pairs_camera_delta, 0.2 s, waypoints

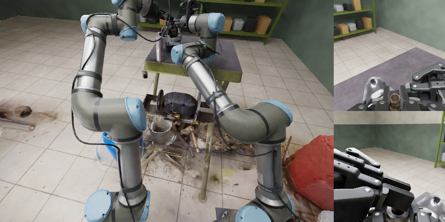R 17 -485 803, -62 -43 66, 78 -45 44, 31. L 19 -501 788, 69 -16 70, 65 57 -51, 15. Camera 1331, 2 -68 -73

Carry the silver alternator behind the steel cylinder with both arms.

R: position x=-1 y=-1 z=-1 rotation rx=+0.0 ry=-0.4 rz=+0.2 grip=-30 | L: position x=+0 y=-1 z=-1 rotation rx=-0.2 ry=-0.7 rz=+0.3 grip=+14
